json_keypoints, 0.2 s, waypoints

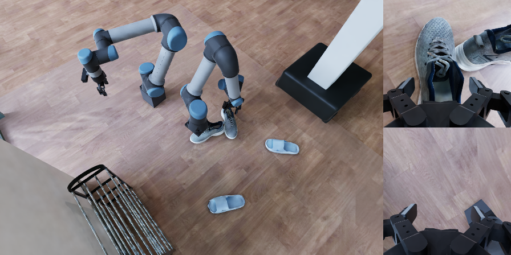R 329 -245 457, -3 2 -100, -67 -75 0, 85. L -272 349 104, 47 26 -84, 74 -64 21, 85. Camera 586 734 1582, -34 -31 -89, -68 73 0
{"right": {"points": [331.9, -248.3, 577.4, 363.8, -206.1, 457.5, 293.9, -284.4, 457.4]}, "left": {"points": [-328.3, 317.7, 204.7, -233.4, 315.6, 114.5, -310.7, 383.0, 92.6]}}

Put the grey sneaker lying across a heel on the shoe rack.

{"right": {"points": [331.9, -248.3, 577.3, 363.7, -206.1, 457.4, 293.8, -284.4, 457.3]}, "left": {"points": [-318.3, 323.7, 188.1, -223.2, 321.5, 98.1, -300.5, 389.1, 76.0]}}
